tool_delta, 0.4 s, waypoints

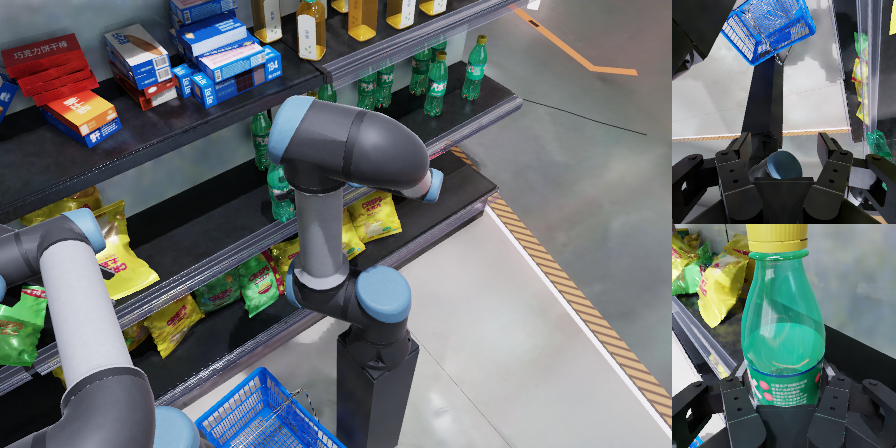R -142 1014 1019, -92 38 6, 6 1 100, 55. L -439 869 601, 58 80 16, -27 0 96, 60. Camera 1801, 0 75 66, 100 0 0

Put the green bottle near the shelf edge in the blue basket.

R533352583540500483460 L500500500500500500501
